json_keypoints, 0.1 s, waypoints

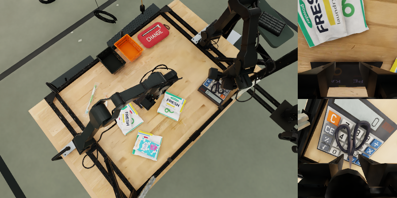R -237 -327 40, 4 4 -100, 82 57 6, 37. L -60 27 64, 0 2 -100, -11 99 2, 44. Camera -198 199 888, 18 -17 -97, -67 -74 0
{"right": {"points": [-241.6, -332.1, 159.6, -259.9, -343.8, 38.2, -213.3, -311.2, 41.4]}, "left": {"points": [-60.3, 25.1, 183.9, -63.9, 58.6, 64.4, -56.7, -4.6, 63.4]}}

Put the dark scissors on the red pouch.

{"right": {"points": [-241.8, -332.5, 152.9, -244.8, -333.2, 32.5, -228.4, -321.8, 33.7]}, "left": {"points": [-59.1, 24.2, 183.1, -63.7, 59.0, 64.0, -55.7, -4.7, 62.3]}}
